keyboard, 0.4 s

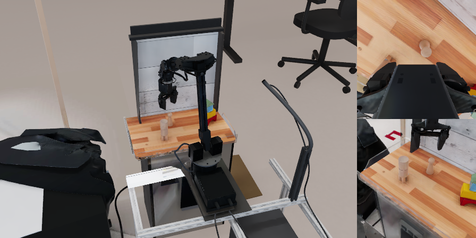R -40 722 1104, -1 100 -1, 61 1 79, 55. Camera 839, 0 59 81, 100 0 0

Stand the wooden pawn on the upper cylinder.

> d4 f18 w8 q1
